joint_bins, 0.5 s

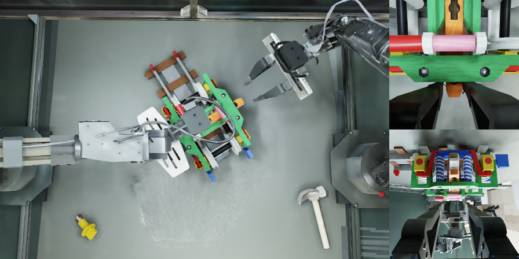R joints -58 2 32 65 72 -120, 172 -136 161, -45 74 -50, -85 -52 0, 35. L joints 6 9 15 9 51 -32, 61 44 102, 14 -24 -96, -85 -53 0, 20. Camera -4 0 845, 13 -1 -99, 1 -100 1

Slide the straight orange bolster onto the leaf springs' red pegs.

128 128 128 128 128 128 137 128 128 128 128 128 128 0
